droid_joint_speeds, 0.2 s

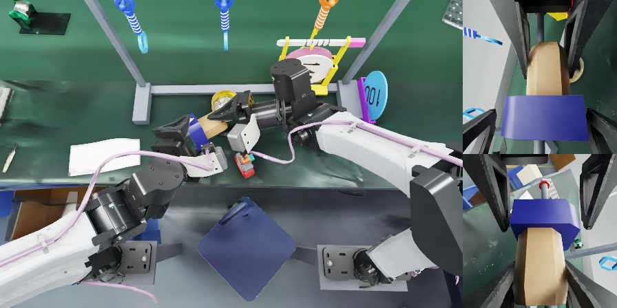R joints 33 104 60 10 -57 -88, 293 48 176, -7 95 -30, 50 30 82, 40. L joints -55 63 29 5 -32 48, 263 97 185, 87 -30 -40, -48 -30 -82, 83. Camera 55 3 715, 30 2 -95, 2 -100 -2

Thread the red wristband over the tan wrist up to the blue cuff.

[0.00, 0.00, 0.00, 0.00, 0.00, 0.00, 1.00, 0.00, 0.00, 0.00, -0.01, 0.00, 0.00, 0.11]
